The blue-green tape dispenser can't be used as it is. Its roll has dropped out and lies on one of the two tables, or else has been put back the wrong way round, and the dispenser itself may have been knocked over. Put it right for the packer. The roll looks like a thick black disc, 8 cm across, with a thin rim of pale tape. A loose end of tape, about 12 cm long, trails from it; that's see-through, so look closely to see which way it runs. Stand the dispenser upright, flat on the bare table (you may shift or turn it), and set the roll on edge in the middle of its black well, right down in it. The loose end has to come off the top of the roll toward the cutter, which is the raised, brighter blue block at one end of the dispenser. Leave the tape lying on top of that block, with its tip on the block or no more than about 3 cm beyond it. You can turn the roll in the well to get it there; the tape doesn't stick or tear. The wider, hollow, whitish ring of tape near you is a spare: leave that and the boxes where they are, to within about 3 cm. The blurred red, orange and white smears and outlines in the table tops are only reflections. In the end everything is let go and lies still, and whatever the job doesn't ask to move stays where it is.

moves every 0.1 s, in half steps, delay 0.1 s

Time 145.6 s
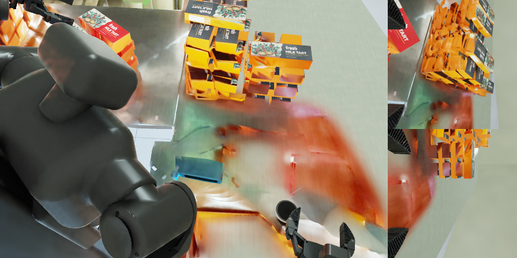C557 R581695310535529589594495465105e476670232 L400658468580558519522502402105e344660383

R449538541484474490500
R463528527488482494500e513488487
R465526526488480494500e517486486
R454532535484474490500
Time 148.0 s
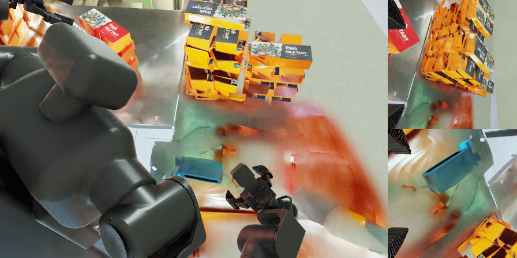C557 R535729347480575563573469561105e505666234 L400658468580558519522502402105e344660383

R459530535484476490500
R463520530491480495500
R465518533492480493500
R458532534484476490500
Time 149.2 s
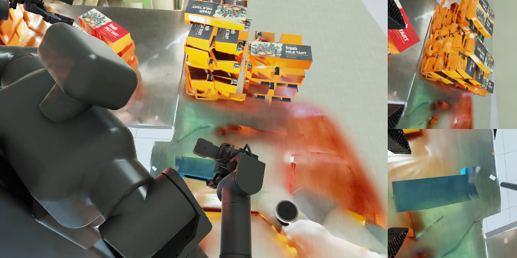C557 R513744364475592530534479592105e515677260 L400658468580558519522502402105e344660383

R478514520492486496500
R483512517495490497500
R484508515496492495500
R485508510496492498500
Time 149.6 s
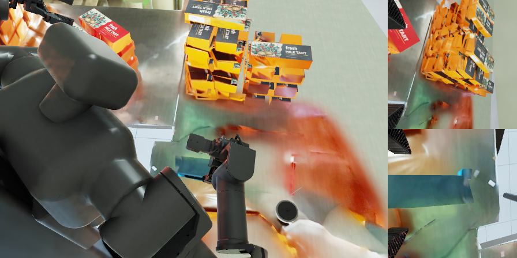C557 R509747368476594523526483595105e515679268 L400658468580558519522502402105e344660383

R489506509497494500500
R493506508496496498500
R491506508497494497500
R488508510497494497500
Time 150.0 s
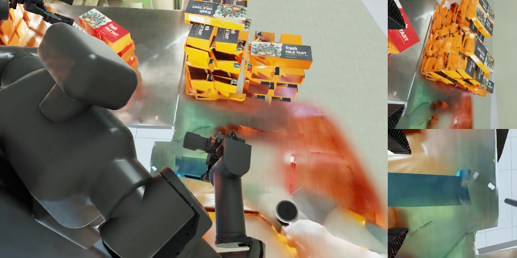C557 R507748370476595520522485596105e515680272 L400658468580558519522502402105e344660383

R492506506
R495502504
hold
hold
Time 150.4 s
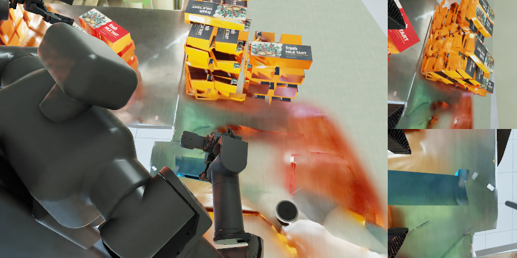C557 R506749371477595518520486597105e515680274 L400658468580558519522502402105e344660383

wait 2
R496508501
R493516501500500503500
R487534500501502504500
R484546500501504504500
R480552498
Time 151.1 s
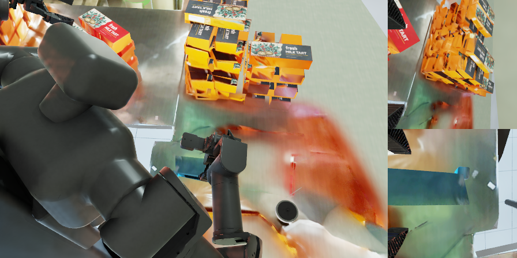C557 R505753371476595520521485597105e514681274 L400658468580558519522502402105e344660383

R483546501
R486536501
R490520500500500503500
R493516501
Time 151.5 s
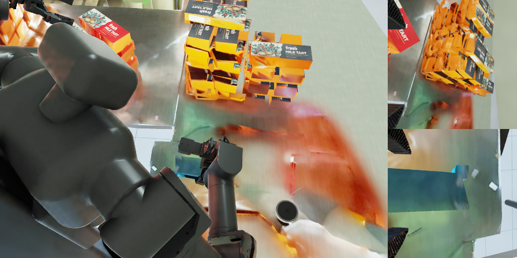C557 R502761372475595519522486597105e511682276 L400658468580558519522502402105e344660383

R494518502
R494518502
R494516502
R495514504
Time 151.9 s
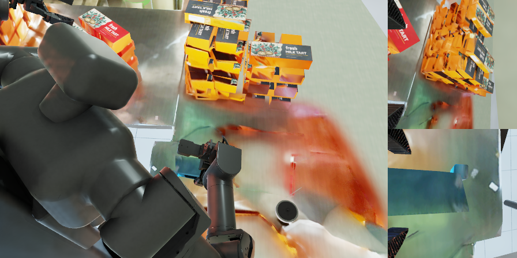C557 R501765372474595519522486597105e511683277 L400658468580558519522502402105e344660383

R495512504
R495512504
R497510503
R498504501
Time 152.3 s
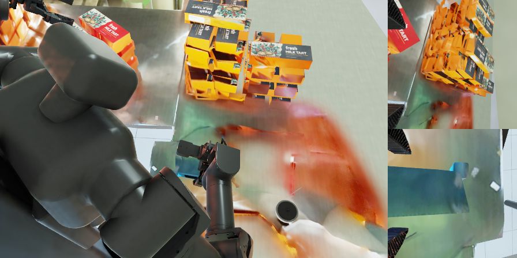C557 R500768373474595519522486597105e510683278 L400658468580558519522502402105e344660383

hold
hold
hold
R498500501500500500460
R498500501500500500460
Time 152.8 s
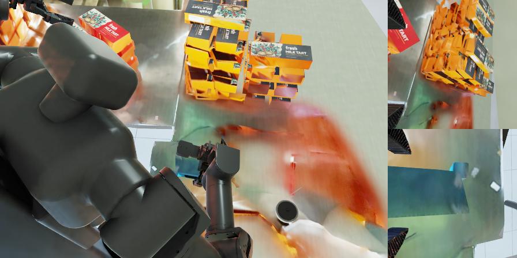C557 R500768373474595519522486597104e510683278 L400658468580558519522502402105e344660383

R500500500500500500460
R502500499500500500460
R500500500500500500460
R501500502500500500460
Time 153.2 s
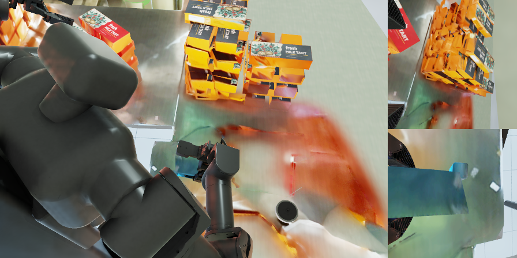C557 R500768373474595519522487597064e510683278 L400658468580558519522502402105e344660383

R501500502500500500460
R501500502500502500460
hold
hold
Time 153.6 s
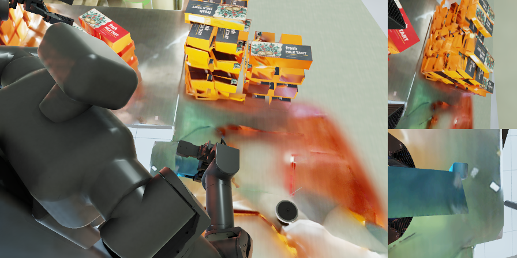C557 R500768373474595519522487597064e510683278 L400658468580558519522502402105e344660383

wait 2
R500496500
R500490500498502501490
R499482498495506504490
R498472501495510507490
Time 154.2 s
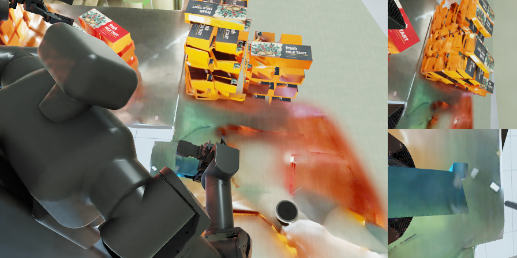C557 R500768372474595518523489597064e509683278 L400658468580558519522502402105e344660383

R494468505494514512490
R491468508493518516490
R491474505489522519490
R491480502488524520490
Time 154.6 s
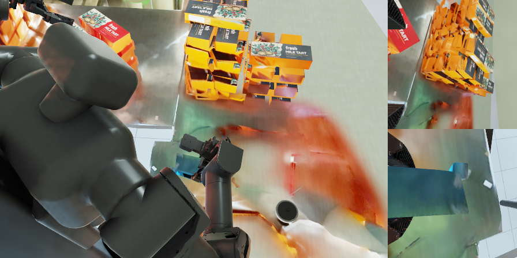C557 R500764370467593514535498594064e508684279 L400658468580558519522502402105e344660383

R490484500486526521490
R490486498485526523490
R490486500486526521490
R492486499486526521490e504498512
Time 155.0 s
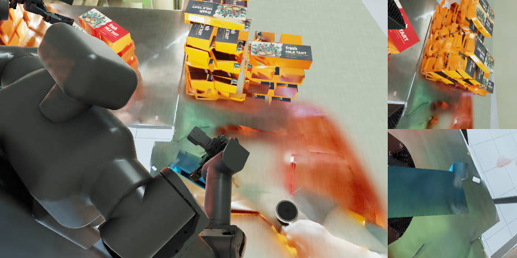C557 R498762369456589510551515585064e506685282 L400658468580558519522502402105e344660383

R490488498485526523490e512496511
R496490498485524520490
R493488498485524520490
R490486500485526523490
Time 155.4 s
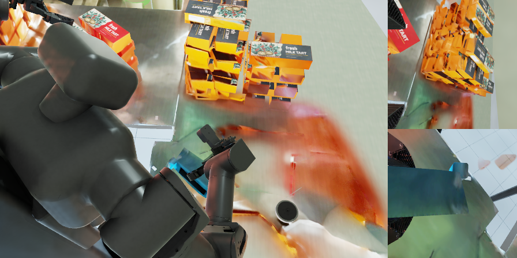C557 R497761367446583510563533571064e506684284 L400658468580558519522502402105e344660383

R492488499486526524490e512496511
R490490498486526524490e516494507
R498494494485524520490
R495494497484524521490
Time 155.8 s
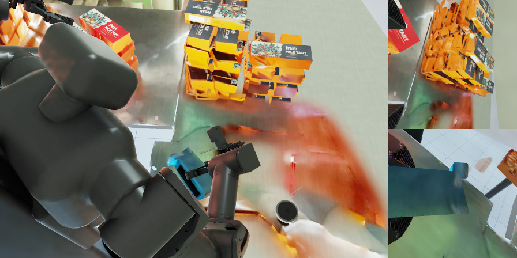C557 R495761365435575512569552551064e507684286 L400658468580558519522502402105e344660383

R492492499485526523490
R490490500486526524490e511496507
R490492498486526524490e514494504
R495498494484524521490
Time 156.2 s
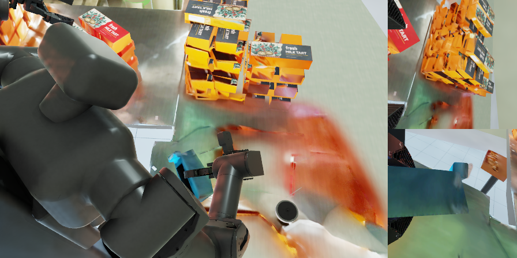C557 R493761364427567516568566533064e507684287 L400658468580558519522502402105e344660383

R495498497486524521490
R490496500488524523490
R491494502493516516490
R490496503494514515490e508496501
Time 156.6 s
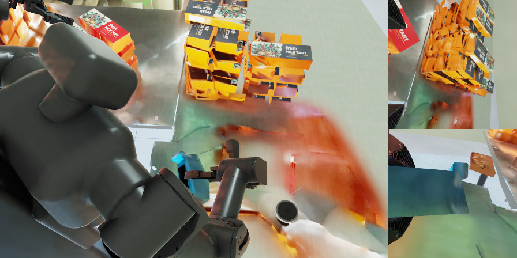C557 R493763362423560521563576514064e507684289 L400658468580558519522502402105e344660383

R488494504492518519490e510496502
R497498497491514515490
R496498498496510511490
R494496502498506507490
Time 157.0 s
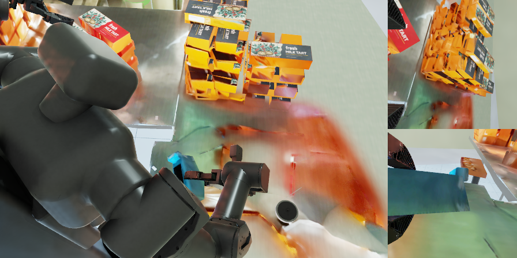C557 R492763362420554527557582503064e508683289 L400658468580558519522502402105e344660383

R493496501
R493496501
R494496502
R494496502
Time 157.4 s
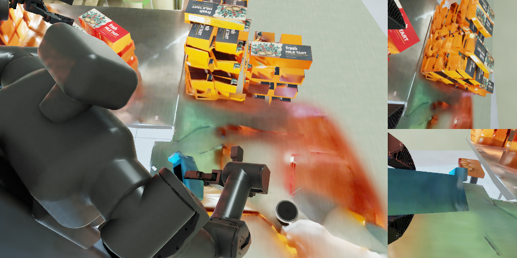C557 R492763362420553528556583501064e508683289 L400658468580558519522502402105e344660383

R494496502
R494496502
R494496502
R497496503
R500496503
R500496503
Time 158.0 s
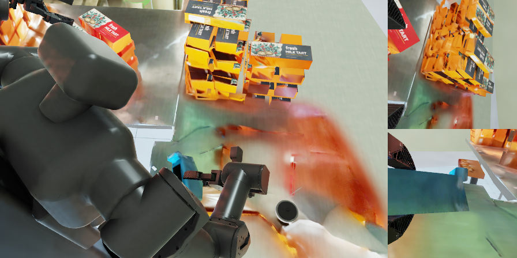C557 R491763361420553528555583501064e508683289 L400658468580558519522502402105e344660383

R500496503
R500496503
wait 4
R500502500
R500506500
R500506500500500500509
R503504500
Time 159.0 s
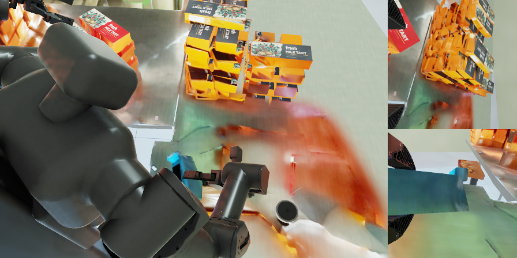C557 R491763362419552528555584501064e507684290 L400658468580558519522502402105e344660383

R503504500502500499514
R503506500502500499508
R504510499499500498515e516494500
R505514496497500497510e516494500
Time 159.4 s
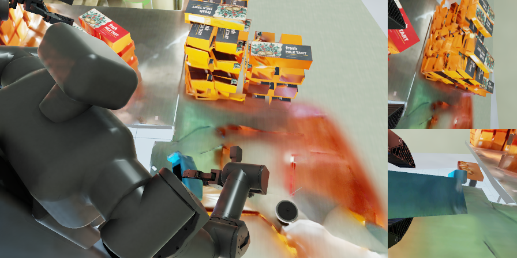C557 R491762363419551529553584503074e508683290 L400658468580558519522502402105e344660383

R508518491496498495518
R508518491497500497513
R508516491497500497517
R507516492497500497512
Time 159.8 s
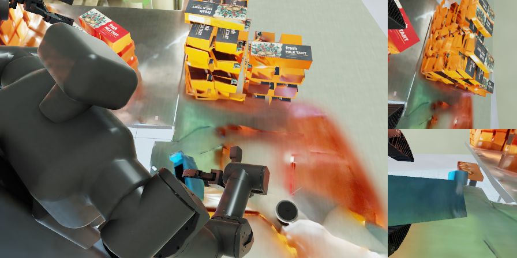C557 R491763363418551528553585503091e509683291 L400658468580558519522502402105e344660383

R511514494497500497512
R512514496496500495507
R519512495
R521512494e521490501
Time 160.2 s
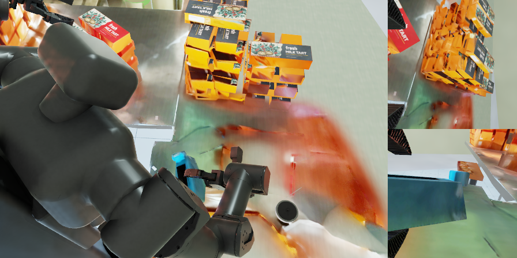C557 R492764363418551528553585502104e510682291 L400658468580558519522502402105e344660383

R528510493e525488503
R534512491
R535512492
R535512492
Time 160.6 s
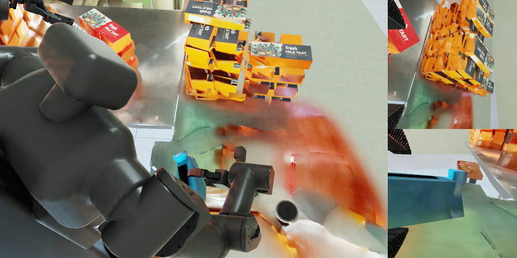C557 R496764363418551528553585503105e514680294 L400658468580558519522502402105e344660383

R533512494
R533510494
R533506494
R531506490
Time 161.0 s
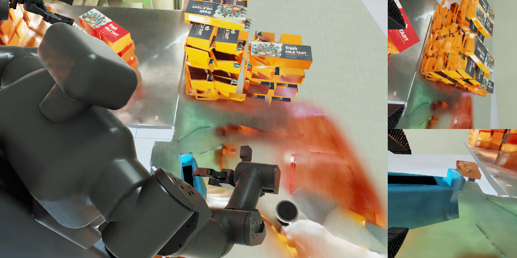C557 R501763364418550528553585503105e516678296 L400658468580558519522502402105e344660383

R527508489
R528506487
R532502489
R530502489e522488498
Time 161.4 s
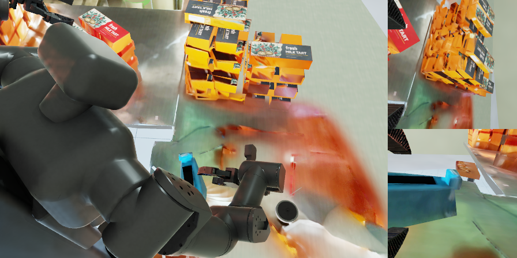C557 R504761364418550528553585503105e518677297 L400658468580558519522502402105e344660383

R524506488e519490495
R519514485497498493500
R511514488
R508514488
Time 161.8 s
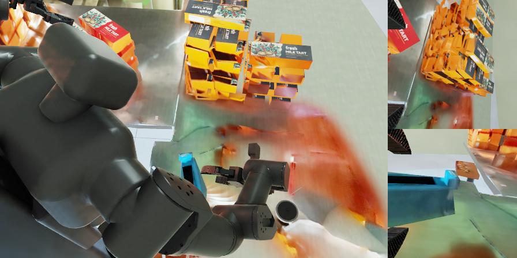C557 R507760364418550528553584503105e521675297 L400658468580558519522502402105e344660383

R508514488
R507514487
R507514487
R505512491
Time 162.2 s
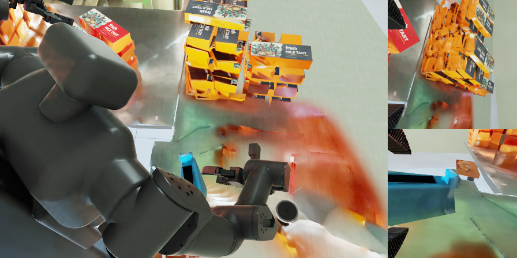C557 R508761363419552528554584503105e521675297 L400658468580558519522502402105e344660383

R502506496
hold
hold
hold
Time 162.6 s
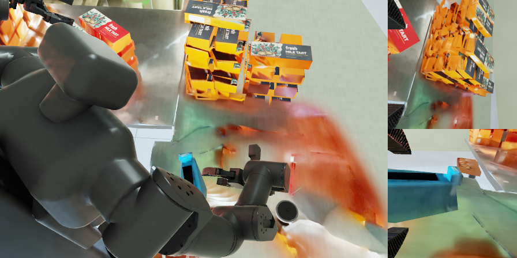C557 R508762363419552527555583502105e521675297 L400658468580558519522502402105e344660383

hold
R511500494499500496500
R522498490499498493500
R547492482500492484500
R564488477500488477500
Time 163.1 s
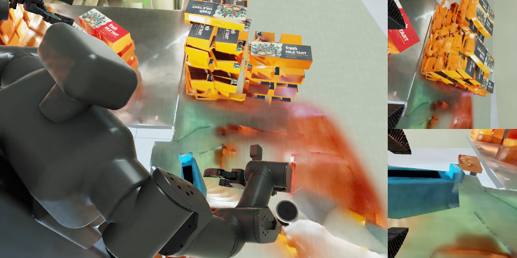C557 R511762361421556526559581503105e522675295 L400658468580558519522502402105e344660383

R547488488499492483500
R546490486499494483500
R558490479498490478500
R564488477500490477500
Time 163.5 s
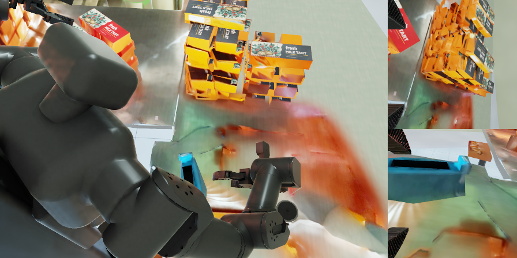C557 R522760357429567520569572506105e526672291 L400658468580558519522502402105e344660383

R562486481500490477500
R565488476498490476500
R563488480498490478500
R562492478497490477500
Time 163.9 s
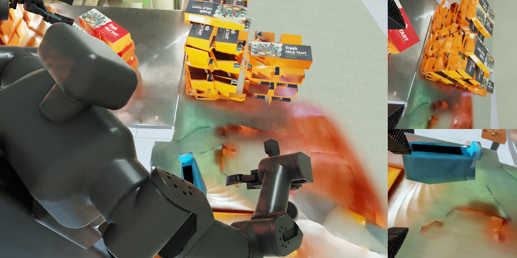C557 R535758352440578515580560510105e531669286 L400658468580558519522502402105e344660383

R565496478498488476500
R560496479500490477500
R560502479500490477500
R565508478498488476500
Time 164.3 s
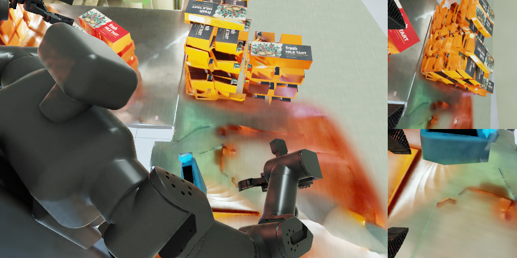C557 R548758347453588510588546516105e534666283 L400658468580558519522502402105e344660383

R560508479498490478500
R562510478498490478500
R567512474498488476500
R560510475498490478500
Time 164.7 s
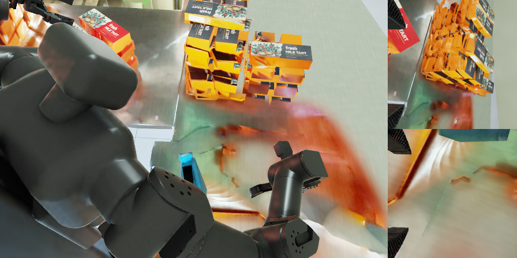C557 R561760343468595505593530523105e536664281 L400658468580558519522502402105e344660383

R561510477498490478500
R564512477498490476500
R560512475498492478500
R531506485498494488500
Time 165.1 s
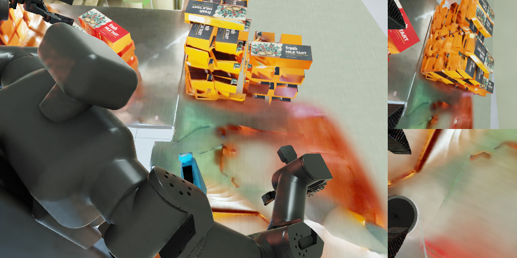C557 R574762339484599502595514529105e537663279 L400658468580558519522502402105e344660383

R526506487498496491500
R531506488498494488500
R531506485498496488500
R527504489498496491500
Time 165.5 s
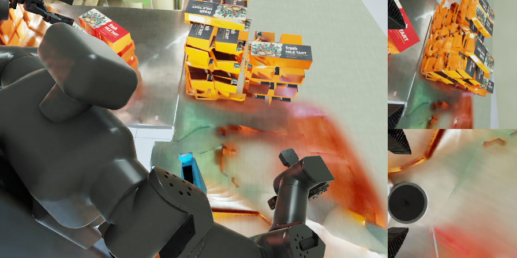C557 R580764336492600501594507533105e537662278 L400658468580558519522502402105e344660383

R521504491499496493500
R515502493
R512502493499498496500
R515504493
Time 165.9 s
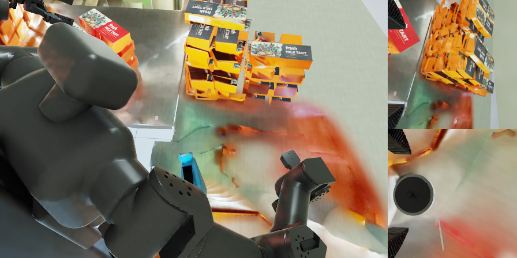C557 R584764335497600501594503535105e537662278 L400658468580558519522502402105e344660383

R514504492499498496500
R516502495501498494500
R509502498
R502502496
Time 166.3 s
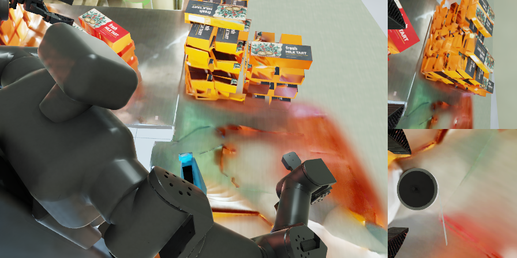C557 R587765334500600500593500536105e537662277 L400658468580558519522502402105e344660383

hold
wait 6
R500508500
R499516498
R493530498
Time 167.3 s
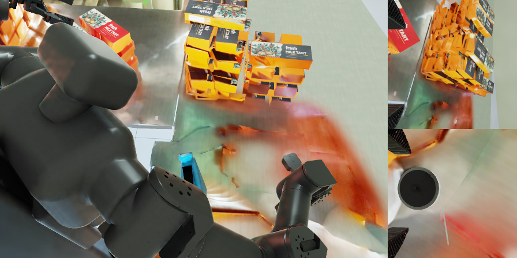C557 R587766333501600500593499536105e537662278 L400658468580558519522502402105e344660383

R492540499
R490542498
R493536498
R495528497
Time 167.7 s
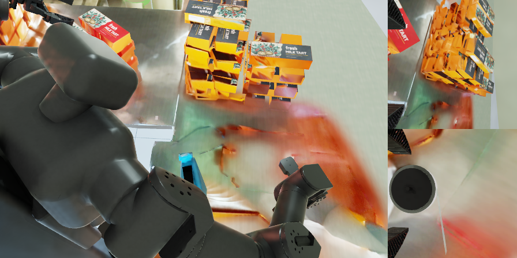C557 R586773333501600501593499536105e535665281 L400658468580558519522502402105e344660383

R494518499
R498514501
R498516504
R500516503
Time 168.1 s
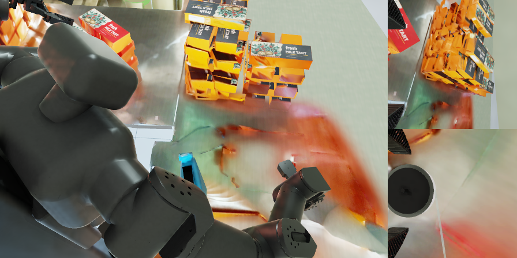C557 R586777332500600500593499536105e534666283 L400658468580558519522502402105e344660383

R498514504
R500512503
R498510504
R500506503
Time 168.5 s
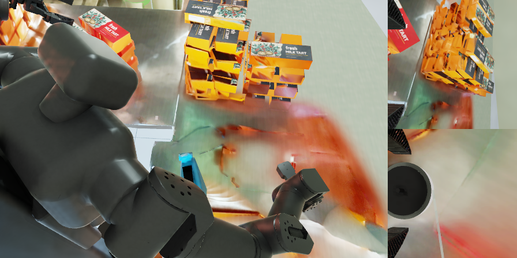C557 R586780332500600500593500536105e533666286 L400658468580558519522502402105e344660383

hold
hold
R498498504
R498498504
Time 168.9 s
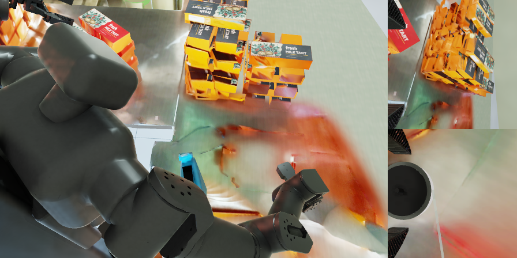C557 R586780332500600500593500536105e533667287 L400658468580558519522502402105e344660383

hold
hold
hold
R500500500500500500460
